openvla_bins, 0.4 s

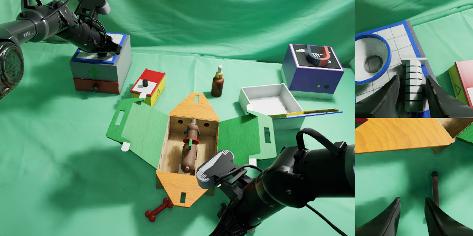R 99 191 580, -22 55 81, 74 -45 50, 30. L -193 -187 843, 28 8 96, 90 32 -29, 35. Camera 575, 4 -72 -69

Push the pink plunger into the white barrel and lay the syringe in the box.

168 130 124 150 109 136 76 128 128 128 128 128 128 86
